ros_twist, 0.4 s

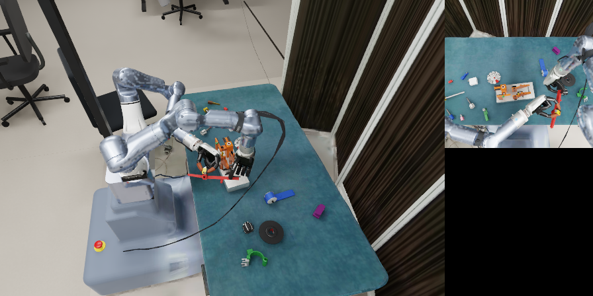R 368 -223 256, -82 -36 -44, 21 52 -83, 15, tips -19 100 102, -38 115 130, -34 78 77, -48 82 64, -65 80 58. L 273 -191 296, -40 -90 16, 91 -41 -4, 19, tips -6 101 112, 12 116 145, 13 82 71, 32 78 72, 49 80 66. Camera 225 -829 1142, 12 65 -75, 98 -19 -1

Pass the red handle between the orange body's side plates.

right_twist: {linear: {x: 0.000, y: 0.000, z: 0.000}, angular: {x: 0.00, y: 0.00, z: 0.00}}
right_gripper: {position: 0.000}
right_thumb: {thumb_x: 0.000, thumb_y: 0.000, thumb_z: 0.000}
right_index: {index_x: 0.000, index_y: 0.000, index_z: 0.000}
right_middle: {middle_x: 0.000, middle_y: 0.000, middle_z: 0.000}
right_ring: {ring_x: 0.000, ring_y: 0.000, ring_z: 0.000}
right_little: {little_x: 0.000, little_y: 0.000, little_z: 0.000}
left_twist: {linear: {x: 0.001, y: 0.006, z: -0.008}, angular: {x: 0.00, y: 0.00, z: 0.01}}
left_gripper: {position: 0.000}
left_thumb: {thumb_x: 0.000, thumb_y: 0.000, thumb_z: 0.000}
left_index: {index_x: 0.000, index_y: 0.000, index_z: 0.000}
left_middle: {middle_x: 0.000, middle_y: 0.000, middle_z: 0.000}
left_ring: {ring_x: 0.000, ring_y: 0.000, ring_z: 0.000}
left_little: {little_x: 0.000, little_y: 0.000, little_z: 0.000}
